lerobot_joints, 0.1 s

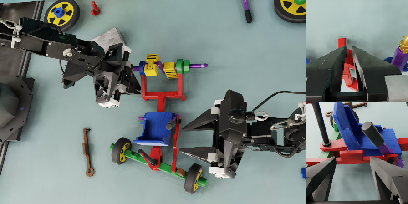R joints 27 13 63 29 -61 -3, -89 -90 82, 1 96 -27, 100 -3 -9, 40. L joints 10 10 33 -24 25 -146, 46 56 42, -7 -40 -92, 100 -7 -5, 6. Camera -244 -205 707, 34 29 -89, 10 -96 -27
{"right_j1.pos": 27.1, "right_j2.pos": 12.7, "right_j3.pos": 62.9, "right_j4.pos": 29.4, "right_j5.pos": -61.4, "right_j6.pos": -2.9, "right_grip.pos": 60, "left_j1.pos": 10.4, "left_j2.pos": 10.3, "left_j3.pos": 33.3, "left_j4.pos": -24.2, "left_j5.pos": 24.6, "left_j6.pos": -146.4, "left_grip.pos": 9}

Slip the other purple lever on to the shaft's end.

{"right_j1.pos": 28.5, "right_j2.pos": 10.8, "right_j3.pos": 64.9, "right_j4.pos": 30.3, "right_j5.pos": -61.8, "right_j6.pos": -3.4, "right_grip.pos": 60, "left_j1.pos": 10.4, "left_j2.pos": 10.3, "left_j3.pos": 33.3, "left_j4.pos": -24.2, "left_j5.pos": 24.6, "left_j6.pos": -146.4, "left_grip.pos": 8}
